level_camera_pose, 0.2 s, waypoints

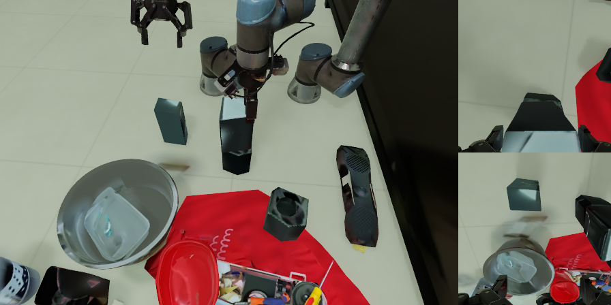R -174 364 612, -7 87 -49, 99 0 -15, 88. L 56 527 538, 1 100 0, 2 0 -100, 88. Camera 781, 0 80 59, 100 0 0
R456591403493587451599500485088 L514632385501600500502500400088

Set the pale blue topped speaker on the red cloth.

L514633385500600500503500400048
